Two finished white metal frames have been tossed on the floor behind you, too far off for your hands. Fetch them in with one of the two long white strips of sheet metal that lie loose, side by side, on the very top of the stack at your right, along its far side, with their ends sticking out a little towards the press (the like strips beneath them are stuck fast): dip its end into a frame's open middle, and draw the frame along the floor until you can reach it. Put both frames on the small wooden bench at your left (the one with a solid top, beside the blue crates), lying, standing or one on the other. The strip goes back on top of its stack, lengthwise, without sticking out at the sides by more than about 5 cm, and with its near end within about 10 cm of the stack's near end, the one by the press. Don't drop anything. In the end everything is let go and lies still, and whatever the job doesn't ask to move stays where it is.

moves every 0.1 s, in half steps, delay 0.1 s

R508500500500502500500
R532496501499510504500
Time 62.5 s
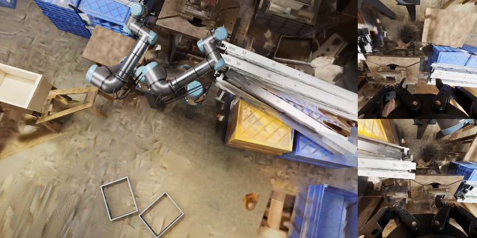C581 R576945475513588546405498531088 L450945513512588546404498529088

R570494502496520507500
R619490500494534514500
R670490498491548519500
R721496491488562524500
R767508479485574527500
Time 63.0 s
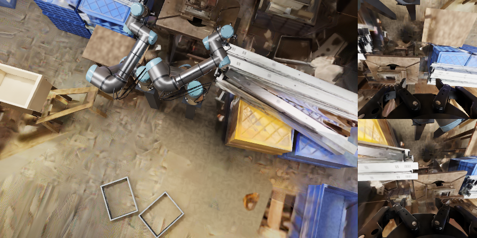C581 R592944475514590541411493545088 L450945513512588546404498529088

R720510481488560522500
R749526466488566522500
R777546449486574525500
R726540454489560520500
R762564433488572522500
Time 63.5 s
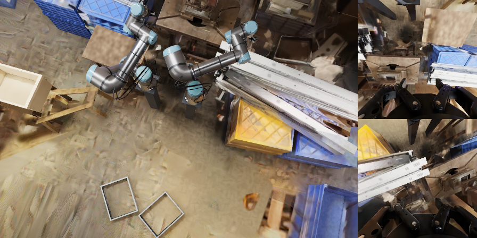C581 R630947470514594530434487574088 L450945513512588546404498529088

R695552447491554517500
R736578422489564520500
R769606393488576522500
R723592407489562518500
R748622379487572520500
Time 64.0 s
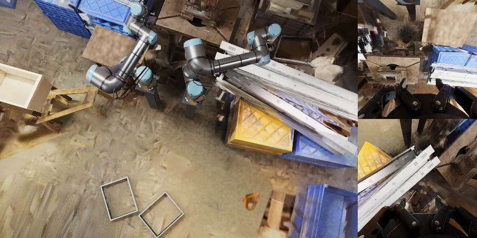C581 R665959459512597520464486592088 L450945513512588546404498529088

R679594407490554515500
R702624380489562518500
R649596406491546513500
R672628378490556515500
R684654354488564516500
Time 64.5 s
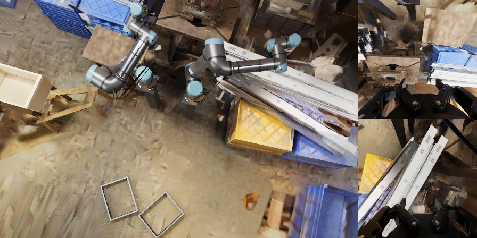C581 R693974444508599511494489599088 L450945513512588546404498529088

R648628379491552513500
R651646362489556514500
R638650359489554514500
R629652358489554512500
R610640370489548512500
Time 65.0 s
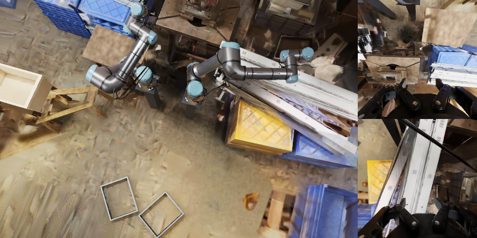C581 R716996424503600504523495597088 L450945513512588546404498529088

R581612399492538509500
R553576432495524506500
R530546460497514503500
R517524478498508501500
R509512489
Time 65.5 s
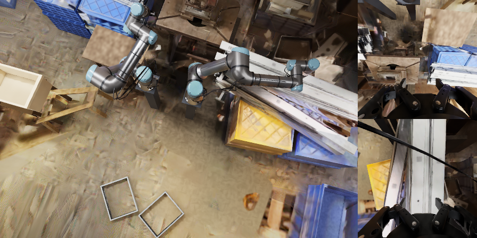C581 R726999412500600500538500593088 L450945513512588546404498529088

R504506493
R503504495
R501502498
hold
hold
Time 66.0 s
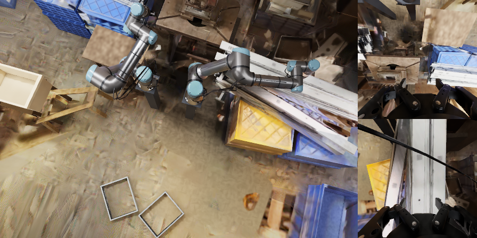C581 R726999411500600500539500592088 L450945513512588546404498529088

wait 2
R495538504
R481620512
R461700522
R449718525501498502500
R454676522
R465616517
R478564511
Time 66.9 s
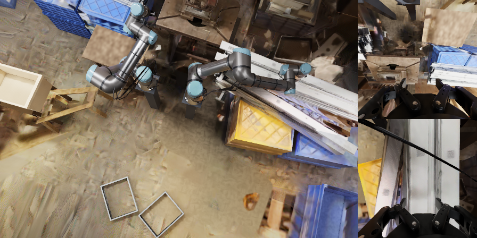C581 R721999413500600500539500592088 L450945513512588546404498529088

R488532508
R493514504
R497506503
R499502502
hold
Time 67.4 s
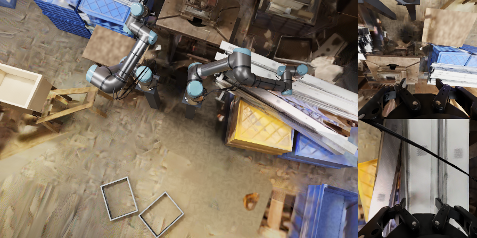C581 R720999414500600500539500592088 L450945513512588546404498529088

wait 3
R504498505
R505498509
R505498509499500498460
R504498507499500498460
R504498505499500498460
hold
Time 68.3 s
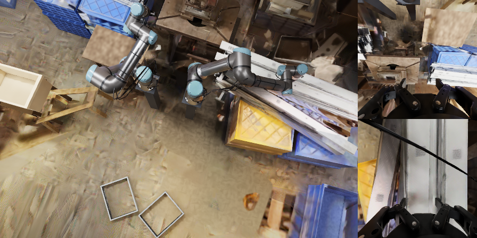C581 R720999415500600500538500592071 L450945513512588546404498529088

R502500501500500500460
R502500499500500500460
R502500499500500500460
R502500499500500500460
hold
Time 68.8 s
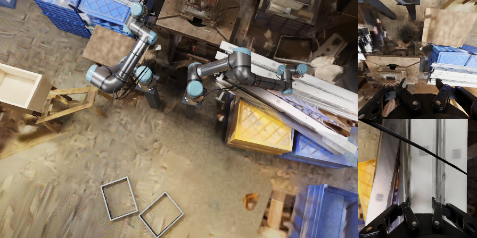C581 R720999416500600500538500593063 L450945513512588546404498529088

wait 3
R500496500
R498492501
R498484501
R500478500
R500466500
R502456499
R501416496
R502380493
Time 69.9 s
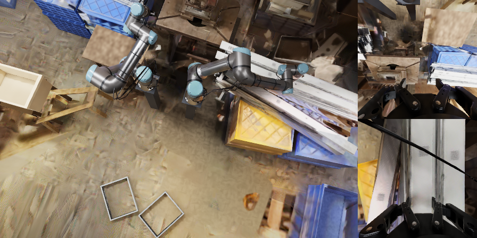C581 R720999416499600500538500593063 L450945513512588546404498529088

R499354467499506498490
R498338442499510498490
R494338416499514498490
R493374427499512498490
R490378415499514498490
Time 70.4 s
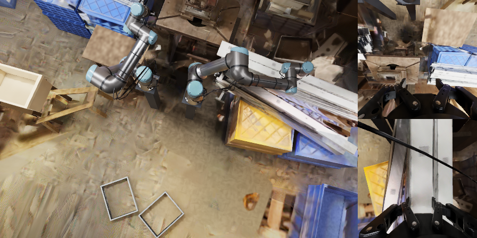C581 R720999409499600500542500591063 L450945513512588546404498529088

R487378406499514498490
R483370394499516498490
R480360383499518498490
R483388407499514498490
R482386405500514500490
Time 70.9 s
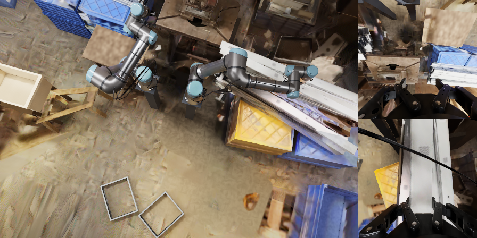C581 R718998394499600500549500587063 L450945513512588546404498529088

R478382404500514500490
R475370395500516500490
R470360386499518498490
R476388411499514498490
R473384408499514498490
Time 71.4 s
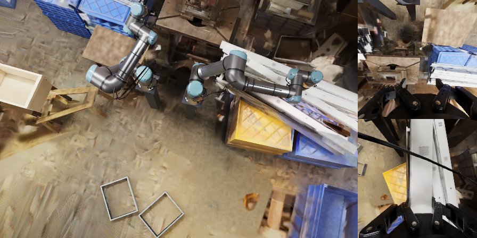C581 R714981380499600500555500583063 L450945513512588546404498529088

R468382407499516498490
R466370398499516498490
R472394419499514498490
R479422442499510498490
R486452467
